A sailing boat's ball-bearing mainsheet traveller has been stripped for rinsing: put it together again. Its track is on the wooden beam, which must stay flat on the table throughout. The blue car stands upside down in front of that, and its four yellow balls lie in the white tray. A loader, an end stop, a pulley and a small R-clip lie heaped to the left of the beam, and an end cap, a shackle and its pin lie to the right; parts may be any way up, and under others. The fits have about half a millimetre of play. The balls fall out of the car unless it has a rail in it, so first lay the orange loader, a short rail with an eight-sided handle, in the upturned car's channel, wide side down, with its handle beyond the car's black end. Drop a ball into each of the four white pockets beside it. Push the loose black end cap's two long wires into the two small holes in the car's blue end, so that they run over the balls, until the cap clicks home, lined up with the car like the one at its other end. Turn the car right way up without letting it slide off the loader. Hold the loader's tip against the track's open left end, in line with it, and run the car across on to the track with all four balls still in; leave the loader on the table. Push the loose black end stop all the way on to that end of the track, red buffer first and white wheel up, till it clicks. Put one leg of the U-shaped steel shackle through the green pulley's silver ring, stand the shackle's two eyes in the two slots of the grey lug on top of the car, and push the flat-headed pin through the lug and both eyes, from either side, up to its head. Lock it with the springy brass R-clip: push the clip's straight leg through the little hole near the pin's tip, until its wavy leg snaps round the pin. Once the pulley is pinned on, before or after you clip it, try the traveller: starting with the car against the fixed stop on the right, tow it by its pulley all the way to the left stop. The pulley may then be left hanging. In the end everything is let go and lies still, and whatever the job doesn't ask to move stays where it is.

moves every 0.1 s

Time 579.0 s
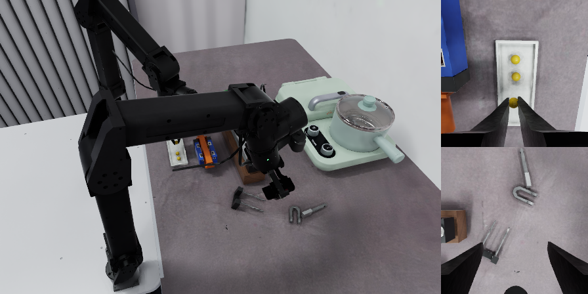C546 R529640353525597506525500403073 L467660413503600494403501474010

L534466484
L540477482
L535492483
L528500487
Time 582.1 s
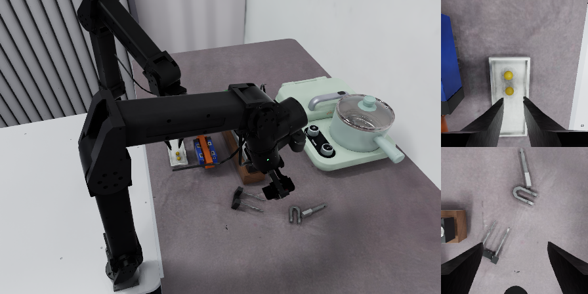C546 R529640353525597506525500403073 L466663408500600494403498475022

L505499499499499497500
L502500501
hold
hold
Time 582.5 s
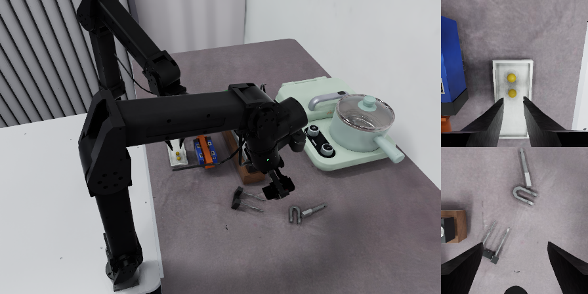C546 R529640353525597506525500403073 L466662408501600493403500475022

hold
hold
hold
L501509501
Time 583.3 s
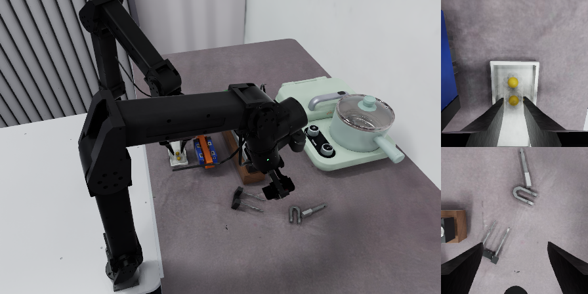C546 R529640353525597506525500403073 L467669408502600495403500474022

L501504499
L501501500500500500484
L500501500500500501484
L500501500500500501491
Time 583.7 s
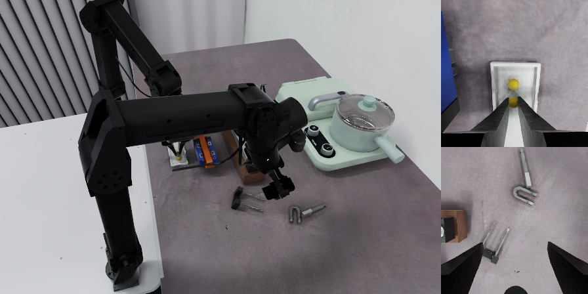C546 R529640353525597506525500403073 L467669408502600495403500474010

hold
hold
hold
L500490500500500500504
L501480500
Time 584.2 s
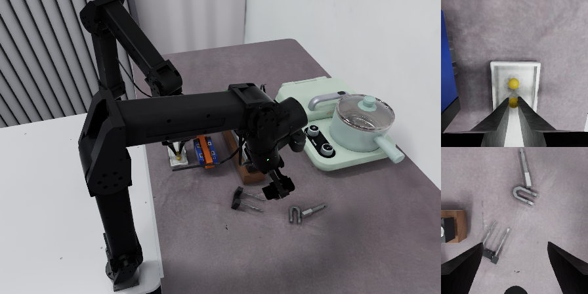C546 R529640353525597506525500403073 L467668408501600495404500474010

L509465497
L516457494
L529462488
L537472485
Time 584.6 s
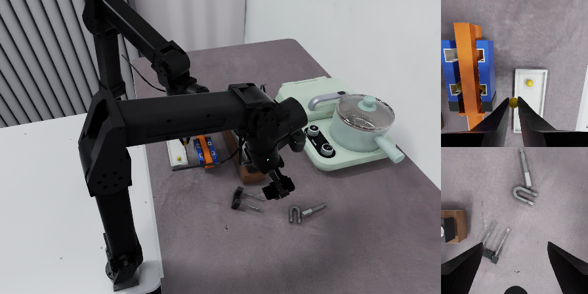C546 R529640353525597506525500403073 L474655405503600493404501473010

L543484484
L544491483
L534503486
L524511490500502501500
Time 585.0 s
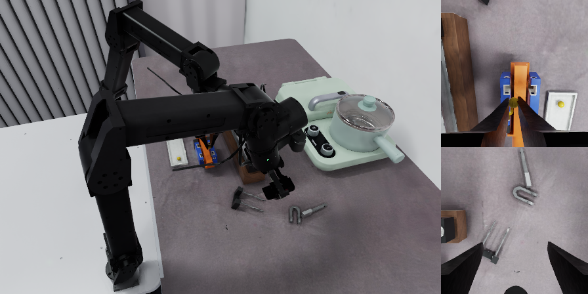C546 R529640353525597506525500403073 L493652397503600494404501473010

L511508495
L503503498
L500498498
L499498498
L499498498
L499499498
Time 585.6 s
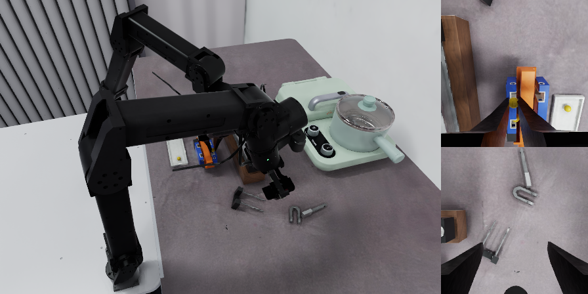C546 R529640353525597506525500403073 L494654397502600495403500474010

L499499499
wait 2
L499502499
L498506499
L498506499
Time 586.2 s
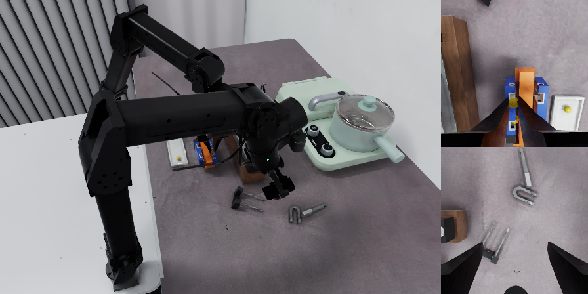C546 R529640353525597506525500403073 L494655397501600494403500474010

L499503499
L500501499500499500514
L500501500500499501509
L499501500500499501505
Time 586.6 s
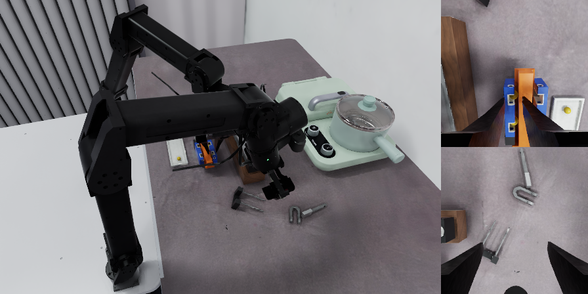C546 R529640353525597506525500403073 L494655397501600494403500475020

hold
hold
hold
L498494501
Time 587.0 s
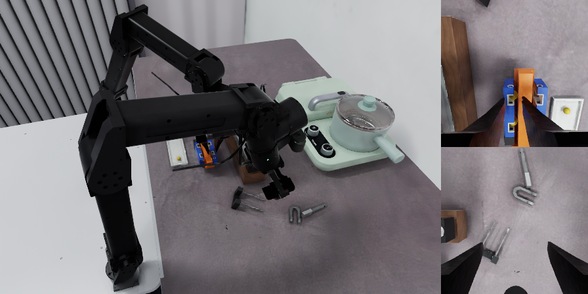C546 R529640353525597506525500403073 L494655397501600494403499474020

L497486501
L485483503500500499504
L472484506
L461496508
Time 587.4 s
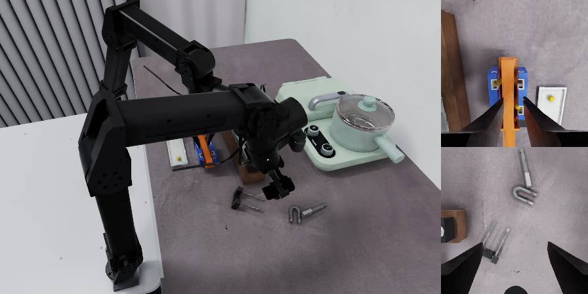C546 R529640353525597506525500403073 L486650399500600494403499474022

L458509510
L462521509
L468524507
L480524504
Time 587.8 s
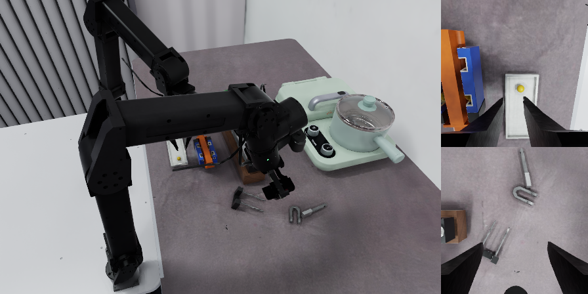C546 R529640353525597506525500403073 L470658403499600495403498474022

L488521502
L497511500499500497500
L502503499
L504498499
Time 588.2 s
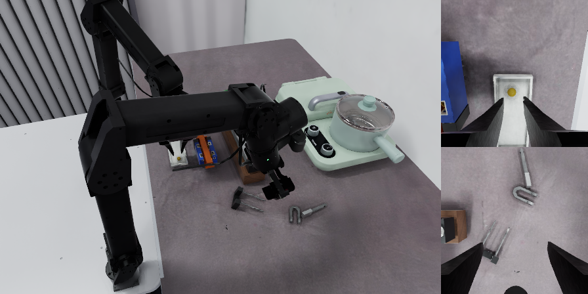C546 R529640353525597506525500403073 L468663403500600494403498474022

L503498500
L502498500
L502498500
L502499500
hold
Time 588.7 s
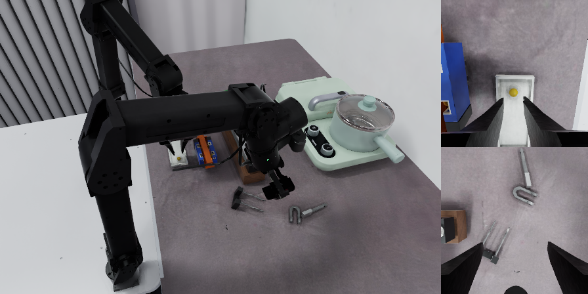C546 R529640353525597506525500403073 L468663403501600494403500474022

hold
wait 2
L500509500
L500518500
L500519500
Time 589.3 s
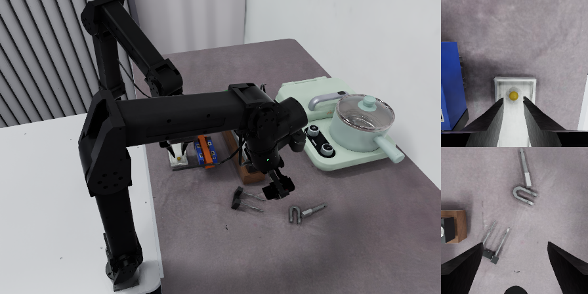C546 R529640353525597506525500403073 L468666403502600494403500474022

L500515499
L501508499
L500504499
L500502500500500501484
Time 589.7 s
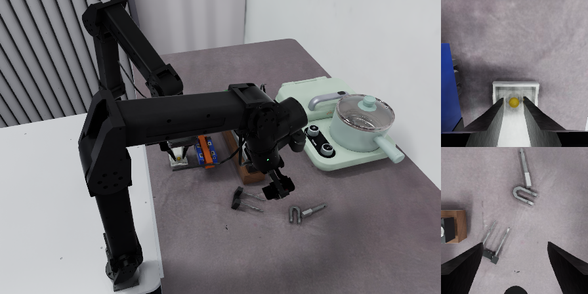C546 R529640353525597506525500403073 L468669403502600494403500474019

L500502500501500501484
L500501500501500501491
hold
hold
